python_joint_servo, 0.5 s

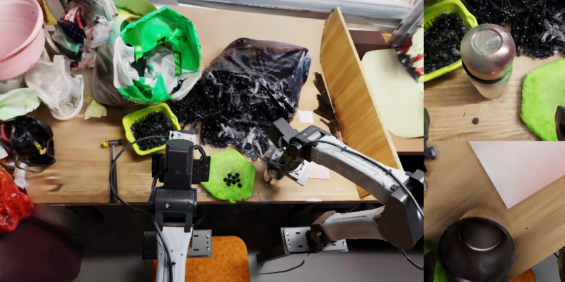R joints 32 80 54 -62 11 68, 210 -123 81, 13 -14 -98, -58 -81 4, 97. L joints -4 32 47 -59 0 0, 192 206 208, 72 -5 -69, -7 -100 0, 97. Camera -110 200 854, 48 -10 -87, -4 -99 9
right.servo_j([0.566, 1.395, 0.943, -1.082, 0.197, 1.186])
right.gripper.move(0.097)
left.servo_j([-0.062, 0.560, 0.825, -1.028, 0.005, 0.008])
left.gripper.move(0.097)

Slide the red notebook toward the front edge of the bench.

right.servo_j([-0.035, 1.523, 1.105, -1.014, 0.044, 0.225])
right.gripper.move(0.098)
left.servo_j([-0.066, 0.556, 0.853, -1.034, -0.005, 0.000])
left.gripper.move(0.098)
